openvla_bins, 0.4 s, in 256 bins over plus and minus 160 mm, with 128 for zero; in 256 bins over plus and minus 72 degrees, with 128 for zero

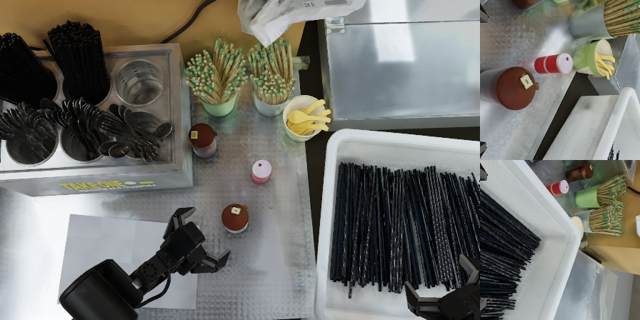R 349 195 890, -33 -59 74, 90 -42 6, 107. L -56 146 1028, 59 -35 72, 65 74 -17, 107. Camera 1159, 0 -22 -98

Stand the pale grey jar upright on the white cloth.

128 128 128 128 128 128 255 130 129 130 128 128 129 255
